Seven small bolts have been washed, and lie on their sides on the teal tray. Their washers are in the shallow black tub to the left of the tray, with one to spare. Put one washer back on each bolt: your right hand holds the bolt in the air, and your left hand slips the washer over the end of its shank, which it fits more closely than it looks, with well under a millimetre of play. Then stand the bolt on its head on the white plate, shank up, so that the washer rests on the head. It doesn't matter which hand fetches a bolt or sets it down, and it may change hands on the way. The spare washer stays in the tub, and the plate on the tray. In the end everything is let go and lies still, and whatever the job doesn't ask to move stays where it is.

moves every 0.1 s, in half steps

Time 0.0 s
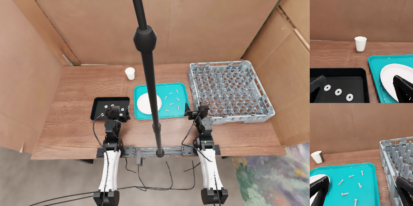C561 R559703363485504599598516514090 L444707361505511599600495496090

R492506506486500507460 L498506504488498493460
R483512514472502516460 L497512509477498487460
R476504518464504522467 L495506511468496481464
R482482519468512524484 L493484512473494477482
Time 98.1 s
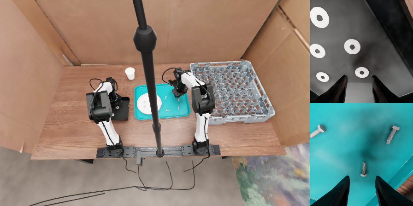C561 R543738395498600504582499557033 L427744378497600496560505580031

R517534472489506495500 L508514502
R515532473489506495500 L510508501501500494500
R517532472489506495500 L508502502503500493500
R517530474489506495500 L508498502503500493500
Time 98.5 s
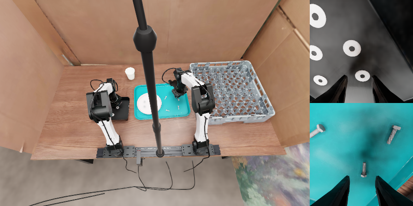C561 R543739395498600504582499557033 L427745378497600496560505580031

R515530473489506495500 L509496503
R517530474489506495500 L508496504
R515530473489506495500 L508496504
R517530474489506495500 L508496504
R517528474489506495500 L508496504
R515528473489506495500 L508496504
R515530473489506495500 L507496503
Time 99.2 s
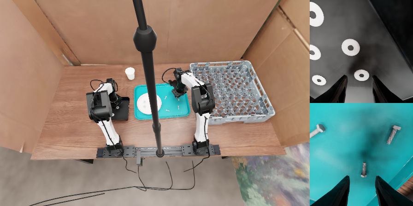C561 R543739395498600504582499557033 L427745378499600496560504580031

R517528474489506495500 L504496502
R515530473489506495500 L501496502
R515530473489506495500 L501496502
R515530473489506495500 L501496502
R517528472489506495500 L501496502
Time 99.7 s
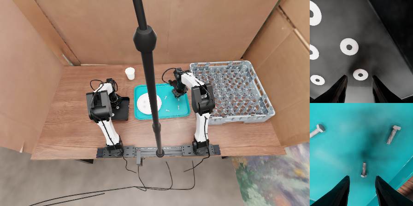C561 R543739394498600503582499557033 L428745378500600496560503580031

R517528472489506495500 L501496502
R515522480491506497500 L501496502
R513518484492506496500 L501496502
R512518485492506496500
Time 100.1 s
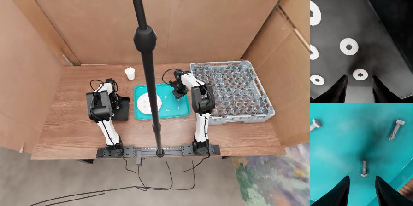C561 R543740393499600502582499557033 L428745378500600496560503580031

R510518483492504496500
R510518483493504497500
R509516484493504497500
R509516484493504497500
R509516484493504497500
R509516484493504497500 L499496503
R509516484493504497500
R509516484493504497500
R509516484493504497500 L498496501
R507512488494504499500
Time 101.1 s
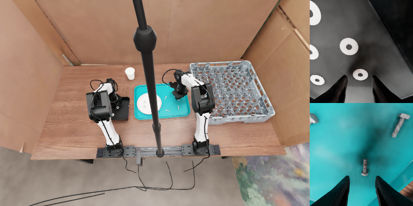C561 R544742392500600500583500556033 L428745378500600496560503580031

R506508494
R502502496
hold
hold
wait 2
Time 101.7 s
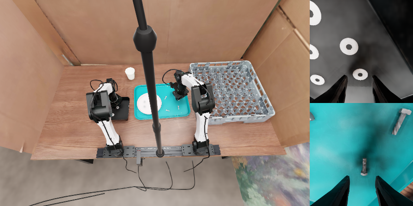C561 R545742392500600499583500555033 L428745378500600497560503580031

hold
hold
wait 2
R500506500500502500500 L501502502503500501500
R503512501500504500500 L501504502504500499500
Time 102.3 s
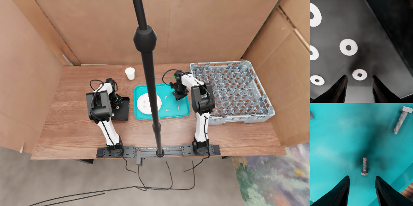C561 R545743391500600499584500555033 L428745379500600498560502580031

R503516501 L502506499506500498500
R502516503502504499500 L502506496
R501516504502504499490 L502508496
R501518504500502500490 L503510498
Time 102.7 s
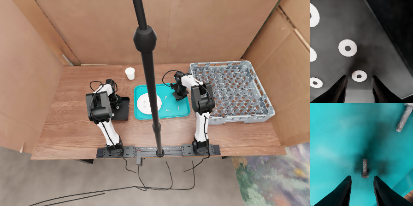C561 R545745391501600498585500553027 L428746379500600501560499580031

R501514504500502500495 L502508499
R501508504 L502508496
R501504504 L501506497
R500502507 L501506497
R500502507 L502506499
R500502507 L502504499
R500502507 L502506499
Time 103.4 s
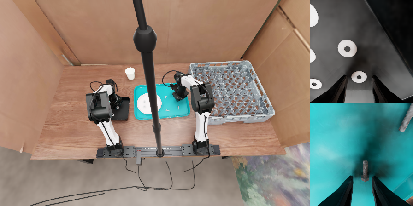C561 R545746391501600498585501553024 L428746379500600501560499580031

R500502507 L502506499
R501500504 L502506499
R501500504 L502506499
L502506499
L502506499
L501506497
L501504497
L502508496
L502512496
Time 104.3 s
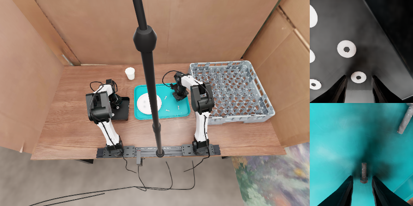C561 R545746391501600498585500553024 L428746379500600502560499580031

L502512496
L502510496
L502510496
L502510496
L502510496
L501510494
L501510494
L501508494
L502508496
L502508496
L502508496
L502508496
L502508496
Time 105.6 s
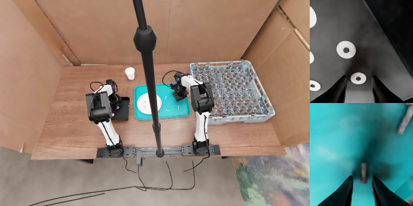C561 R545746391501600498585500553024 L428747379500600502560498580031

R498498501502500499476 L501506497
R497500499502500499476 L500504500
R499498498500500500491 L500502500498500501480
R498498497500500500491 L501502502500500500480
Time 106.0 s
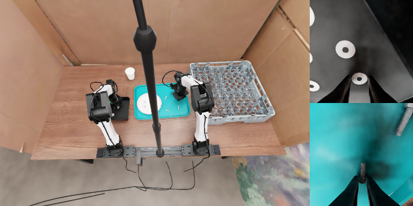C561 R545747392501600499585500553010 L428747379501600502560498580021

R498498497500500500491 L500502500498500501490
R498498497 L500502500498500501491
R498498497 L500500500498500501491
R498498497 L500498500498500501491
R498490497 L500492500
R498482497 L498484501
R498480497 L499482503
R497478499 L498480508
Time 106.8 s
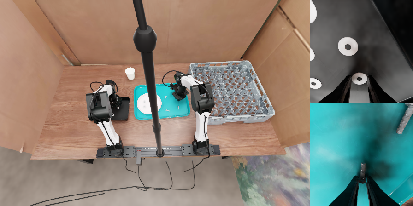C561 R545747391501600498585500553010 L428747378501600500560500580020

R497476502 L498478511
R497474502 L497476514
R487452499507498507491 L498450516506500501490
R478430493512496514491 L498424518506500501490
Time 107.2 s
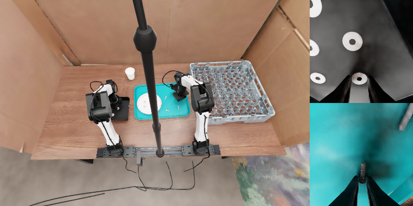C561 R545746391501600498585500553010 L429745376502600495560502580020

R466426485518492524491 L507400524509500499490
R452432472521490532491 L516388528513498498490
R456456467516490530491 L518402527513498498490
R454468464513488530491 L541416521510496493490
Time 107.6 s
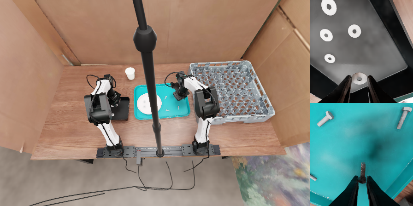C561 R542738388490599507585505553010 L430733377503600494560503580020

R448472463514486532491 L563426515504496488490
R447470461517486532491 L574430513502494484490
R443466461517484532491 L582440515502492482490
R440468458517484532491 L589452510498490479490
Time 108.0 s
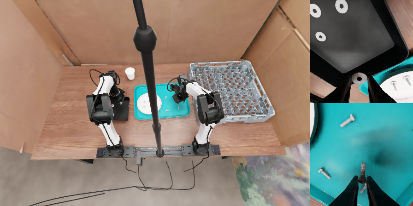C561 R537737384477596515582511556010 L440726376511599490560501580020

R440470458517484532491 L591462506495488479490
R441472455517484532491 L594466507494488477490
R441472455518484534491 L596472503492488477490
R444474456517486532491 L592478501490488478490
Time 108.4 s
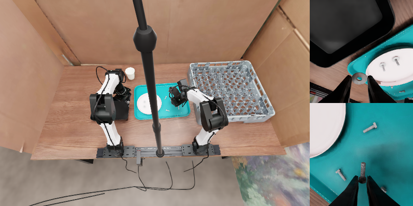C561 R531736379463590524577515562010 L454722376521597487557499582020

R444474453517486532491 L594478500487488477490
R443474451517486532491 L597476500484488477490
R446476452513488530491 L592476501487490477490
R445476450514488532491 L594476500487490477490
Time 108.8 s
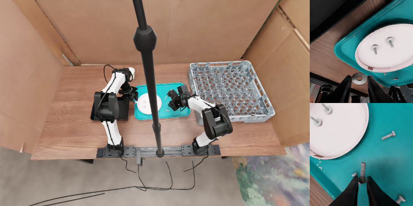C561 R524734375451581532572517567010 L467720375532593480554499584020

R445476450515488533491 L596474496484488477490
R451478449513488530491 L589476496485490478490
R451480449512488528491 L592476496483490478490
R449480450513490530491 L595476494483490478490
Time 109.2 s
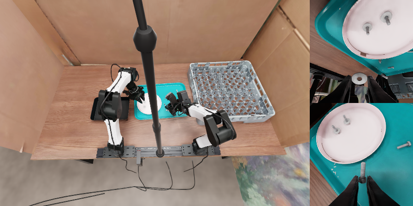C561 R517732370439569539567518572010 L480718374541588475552500586020

R456482452511490527491 L586476495484490480490
R472488461502492518491 L589480493485492481490
R482490473498494511491 L590484497488492482490
R485488481498494508491 L581488499490492485490
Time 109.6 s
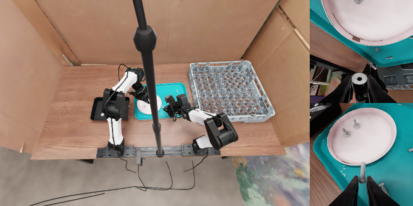C561 R515732367434564540565521573010 L492718372549582470550502587020

R484486484500494507491 L573492497492494488490
R486486483502492506491 L562494499494494494490
R486486483502492506491 L558496500497496495490
R487486485502492506491 L550498500497496495490
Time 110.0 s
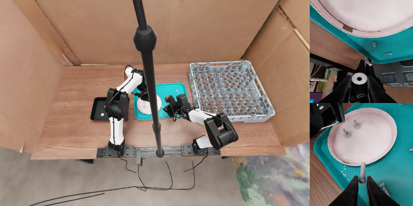C561 R514732367434564540565521573010 L501719372551580469549503587020

R487486485502492506491 L534496501498496497490
R487486485502492506491 L530496502
R487486485502492506491 L530496502
R487486485502494506491 L532498500
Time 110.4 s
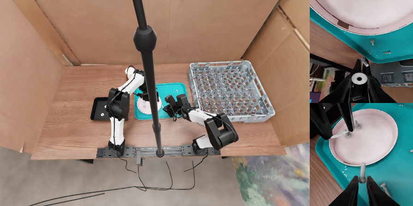C561 R514731367433563540564522574010 L503719372551580469548503588020

R488490486502494506491 L533498499
R491494487501494504491 L532496500
R492494488502496503491 L532496500
R492494488 L526496499
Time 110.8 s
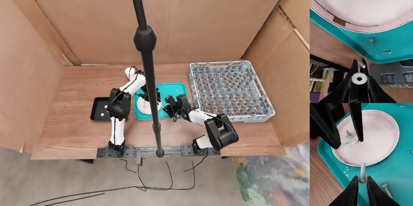C561 R514731366433562539564522574010 L506720371551580469548503588020

R492494488 L521494503
R493492493 L517492503
R494492492 L516492502
R493492493 L516490502
R493492493 L516490502
R494494492 L517490503
R496494493 L516490502
R496494493 L516490502
R496494493 L517490503
R496494493 L516490502
R496494493 L516490502
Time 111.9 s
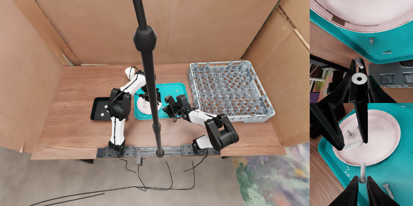C561 R513731366432562539563522574010 L507720371551580469548503588020

R496494493 L516490502
R495496496 L517490503
R495498496 L516490502
R496498498 L513492501
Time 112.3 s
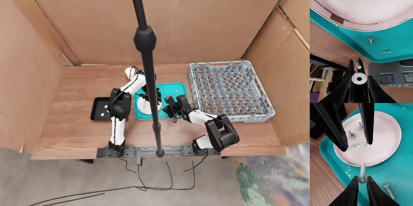C561 R513730365432561539563522575010 L507720371552580469548503588020

R498500497 L511494502
L511494502
L511494502
L511494502
L511494502
L509496499
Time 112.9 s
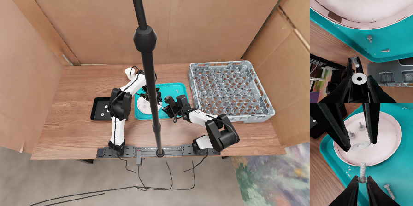C561 R513731365432562539563522575010 L508720372552580469548503588020

L504498499
hold
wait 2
R495492503493504507491 L497502502501500502490
R492486506490508514491 L495504503501500504490
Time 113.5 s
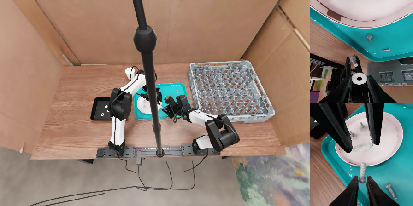C561 R512730365431561539562524574010 L509719372552579469548503588020

R492486506490510514491 L495504503
R493486507487512516491 L495504503
R493486507482514517491 L494504502
R493490504486512514491 L494504502
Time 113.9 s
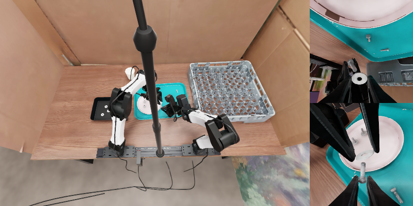C561 R511728366428557539564533569010 L509720372552579469548502588020

R494490506481514515491 L494504502
R496490505480516516491 L494504502
R496492505473520518491 L496502501
R496492505473522518491 L496502501
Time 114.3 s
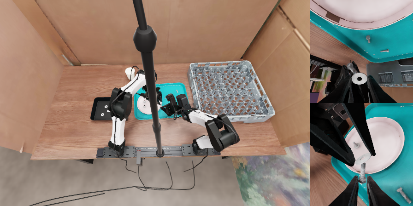C561 R510726366427555539566545560010 L508720372552580469548503588020

R498494504480516513491 L496502501
R499496503488510508491 L496502501
R502498503493506504491 L497502499
L497500499
